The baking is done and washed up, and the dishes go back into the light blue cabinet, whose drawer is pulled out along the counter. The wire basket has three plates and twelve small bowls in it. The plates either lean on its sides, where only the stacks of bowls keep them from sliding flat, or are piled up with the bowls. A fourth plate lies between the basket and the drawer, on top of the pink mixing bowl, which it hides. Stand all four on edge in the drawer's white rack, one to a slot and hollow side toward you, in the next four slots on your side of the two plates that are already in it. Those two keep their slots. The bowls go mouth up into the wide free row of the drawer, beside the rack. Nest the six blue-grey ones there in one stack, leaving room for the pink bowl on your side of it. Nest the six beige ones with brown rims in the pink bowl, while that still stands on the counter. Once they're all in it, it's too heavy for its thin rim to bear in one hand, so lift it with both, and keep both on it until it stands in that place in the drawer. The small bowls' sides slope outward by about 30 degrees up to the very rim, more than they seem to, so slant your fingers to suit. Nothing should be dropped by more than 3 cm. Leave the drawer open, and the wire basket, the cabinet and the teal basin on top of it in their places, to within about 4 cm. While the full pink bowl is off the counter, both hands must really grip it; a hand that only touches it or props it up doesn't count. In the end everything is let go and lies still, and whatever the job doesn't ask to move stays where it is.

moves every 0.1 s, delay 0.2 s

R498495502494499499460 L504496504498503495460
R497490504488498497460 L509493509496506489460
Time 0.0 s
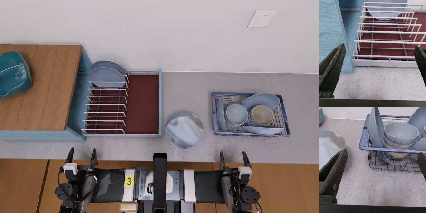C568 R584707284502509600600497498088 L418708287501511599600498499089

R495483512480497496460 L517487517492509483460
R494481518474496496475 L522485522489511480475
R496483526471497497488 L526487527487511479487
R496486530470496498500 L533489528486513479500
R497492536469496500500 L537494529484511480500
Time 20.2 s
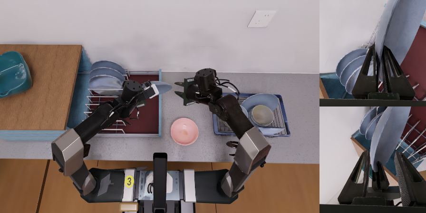C568 R523671343445564553504566425029 L483675348527559577542564436004

R566519485487508477500 L440501515496501515497
R565520486487508478500 L441502516496501516497
R564522487488508478500 L441503515495501516497
R566523486489508477500 L442505515495501516497
R566522483489508478500 L442506516495501516497
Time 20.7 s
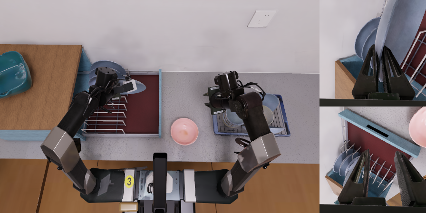C568 R555679333480589541517545412029 L456675355513569571518569430004

R566522481489508478500 L453506513496500512497
R566520480489508477500 L463505510496499509497
R563519481487508478500 L481504504497500505497
R560518482485508479500 L492504502
R560519482484508479500 L497503500
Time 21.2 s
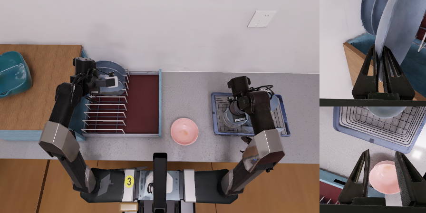C568 R584690326518595524520520404029 L436676361500574568501568426004

R560522482483508479500 L498503500
R562523482485508478500 L498503500
R562524482486508478500 L498503500
R550519483488507483500 L498503500
R538515487491506488500 L499503500
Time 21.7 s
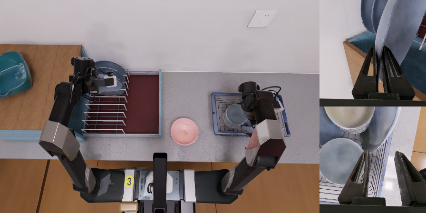C568 R617699316559581494509486401029 L434676362499574567501567426004

R520509493496503494500
R508505497
R502501499
hold
hold
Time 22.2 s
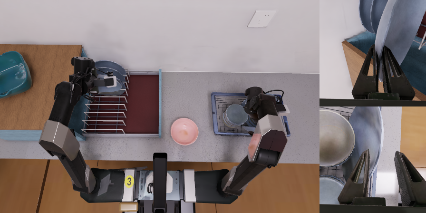C568 R629704312569570483501475403029 L434677362499574567501567426004

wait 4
R503501499500500499500 L498507500499500500497
R506503499501499499500 L497515500498500500497
R507504498502499499500 L494527499496500501497
R507503498 L493532499495500502497
R514510496 L493535501495500501497
R521518495 L495536503495500500497
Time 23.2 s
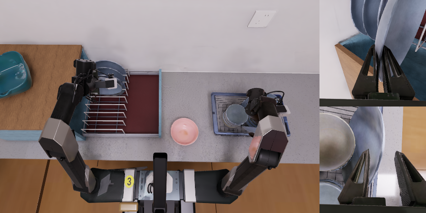C568 R632706312570570484502476403029 L433685362498577564500564423004

R523522493 L496532503497500500497
R521520493 L497529502
R514513495501501500489 L498526500
R507508496501501500489 L499523499
R502503498500500500475 L499512498
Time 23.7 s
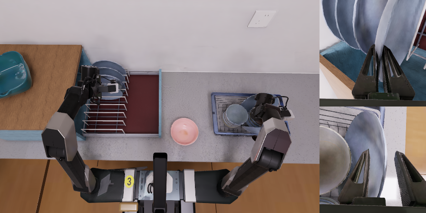C568 R641714310571569485502477403027 L431700364498580560499560420003

R500501500500500501481 L499503498
R499500500500500500494
R499500497
R499500497
R499500497
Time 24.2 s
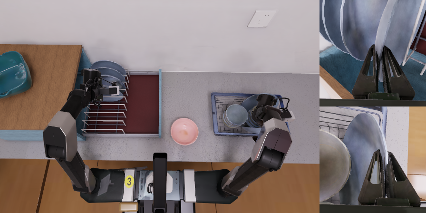C568 R642715310571569486502479402003 L431705364498580560499560420004

R499500497 L499500499499500500517
R499500498 L499500499499500500517
R499500498 L500501499499500500512
R499500498 L500506499
R499500498 L500506499
R499500498 L500505499
